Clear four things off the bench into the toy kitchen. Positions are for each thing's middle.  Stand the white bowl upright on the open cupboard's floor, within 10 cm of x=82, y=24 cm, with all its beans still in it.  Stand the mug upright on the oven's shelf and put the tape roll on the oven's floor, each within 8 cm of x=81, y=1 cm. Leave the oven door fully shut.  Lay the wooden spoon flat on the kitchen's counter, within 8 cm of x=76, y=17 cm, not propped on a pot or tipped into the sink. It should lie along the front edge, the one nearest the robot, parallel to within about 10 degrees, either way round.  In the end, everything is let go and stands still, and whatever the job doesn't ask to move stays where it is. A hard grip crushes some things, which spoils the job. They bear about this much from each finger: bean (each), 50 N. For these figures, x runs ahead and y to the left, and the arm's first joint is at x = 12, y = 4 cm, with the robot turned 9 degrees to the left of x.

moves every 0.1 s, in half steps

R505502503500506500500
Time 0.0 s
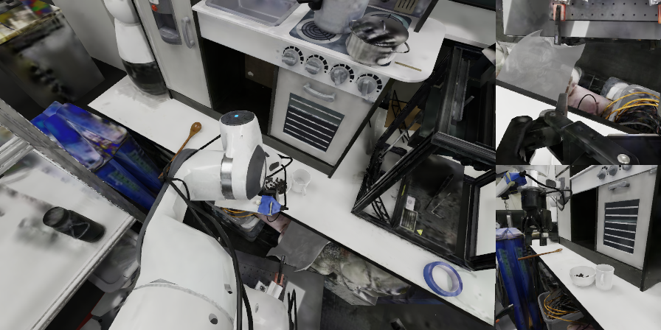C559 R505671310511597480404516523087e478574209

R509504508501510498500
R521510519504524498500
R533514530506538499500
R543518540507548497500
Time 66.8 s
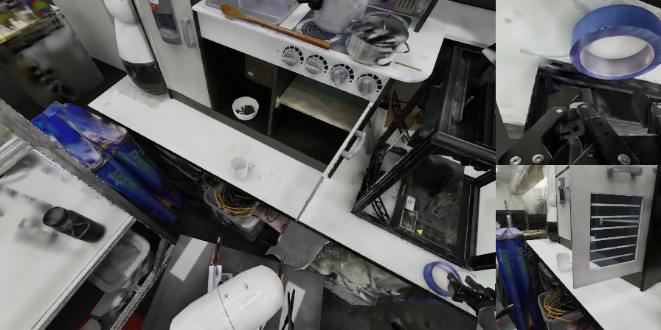C559 R663699266518570569402505520044e542617189

R549508483501518506500
R543502484502518504500
R540496484502516504500
R539494483501514503500
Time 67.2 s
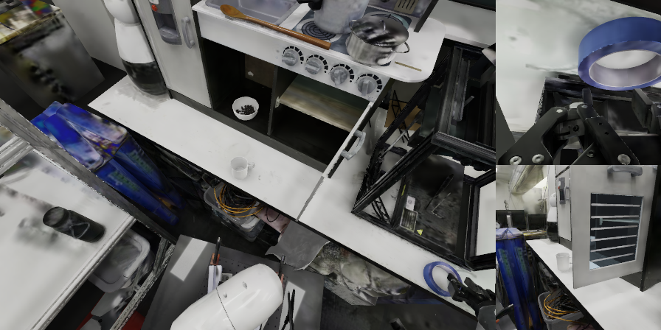C559 R665702266518571569403501524044e545619191

R539496483501514503500
R539496483501514503500
R533492484502512501500
R530488484502512501500
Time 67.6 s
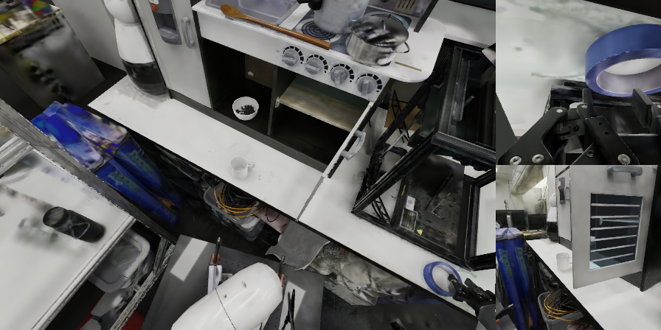C559 R667705265518571568403499526044e546621192

R527482485501510498500
R525480485501510498500
R523478484501508498500
R523478484501508498500
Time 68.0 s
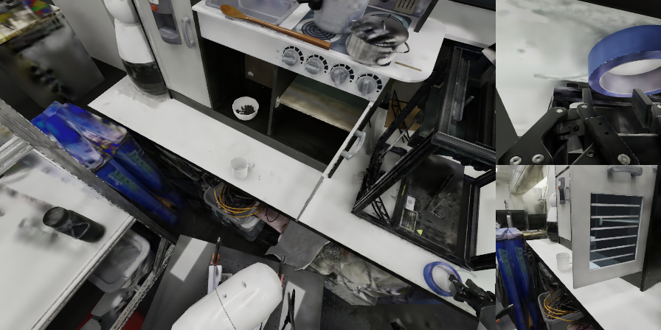C559 R668704265519571568404499527044e547621192

R521480488499508497500
R513486492
R506490499
R502492501
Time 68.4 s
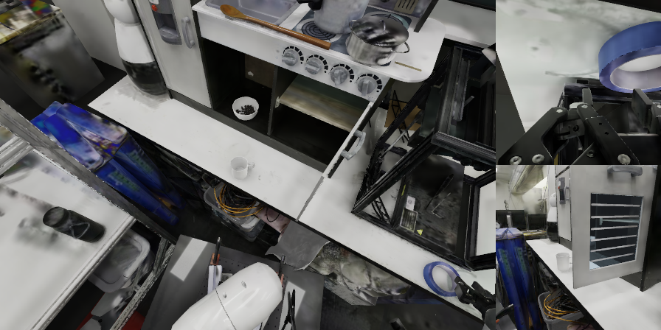C559 R671703263521570568405500530044e547621192

R499494502
R497496501
R496500499
R494502498
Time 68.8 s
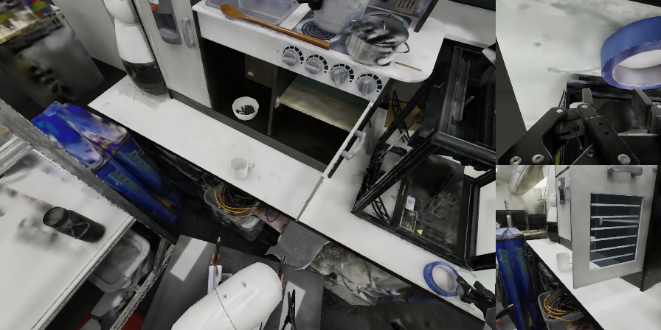C559 R671702263522570568405500530044e547620192

R493502500
R494504498
R495504497
R496502495
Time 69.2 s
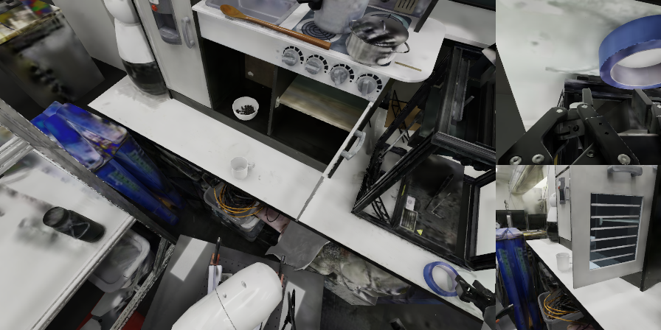C559 R671702264522570568405500530044e547620192

R496502495
R498502496
hold
hold
